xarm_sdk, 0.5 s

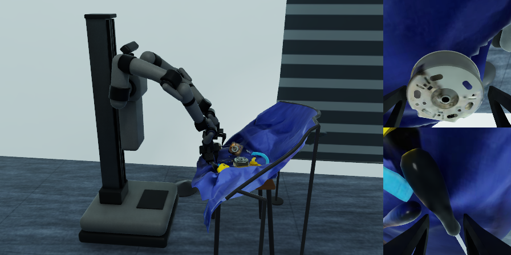R 423 -73 27, 20 20 -96, -98 -4 -21, 37. L 423 162 26, -2 0 -100, -100 0 2, 89. Camera 476 -1755 830, -9 94 -34, 100 10 0
right.set_servo_cartesian([422.6, -72.9, 26.6, -167.5, 10.8, -85.1])
right.set_gripper_position(350)
left.set_servo_cartesian([423.1, 162.1, 26.0, 179.1, 0.3, -90.0])
left.set_gripper_position(845)

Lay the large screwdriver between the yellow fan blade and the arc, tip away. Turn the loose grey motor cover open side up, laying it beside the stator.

right.set_servo_cartesian([424.1, -68.5, 19.8, -166.9, 11.3, -85.0])
right.set_gripper_position(352)
left.set_servo_cartesian([425.7, 161.2, 22.0, 180.1, 0.2, -90.0])
